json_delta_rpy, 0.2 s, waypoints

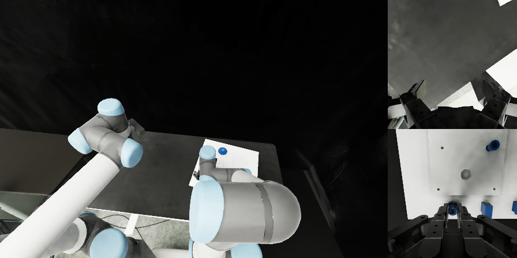R 358 -109 38, 0 -1 -100, -27 -96 1, 13. L 336 247 307, 3 0 -100, -68 -74 -2, 85. Camera -127 -43 964, 70 1 -71, 3 -100 3

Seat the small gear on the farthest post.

{"right": {"position": {"x": 0.8, "y": 0.1, "z": 20.3}, "rotation": {"roll": 0.0, "pitch": -0.1, "yaw": 0.0}, "grip": 0.00}, "left": {"position": {"x": 0.0, "y": 0.0, "z": -0.1}}}
